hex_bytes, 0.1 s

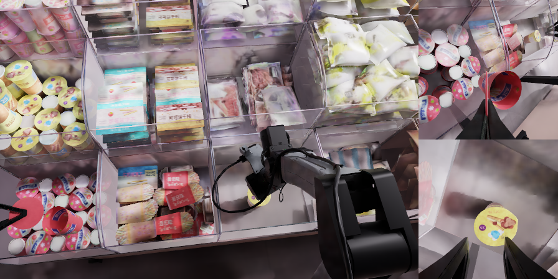R 147 794 242, -13 99 10, 86 7 51, 38. L -401 645 134, 60 74 31, 80 -55 -24, 1. Camera 945, 1 90 44, 100 -1 0

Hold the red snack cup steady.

81B7937B189484776555282388A83678C7E4860FFF
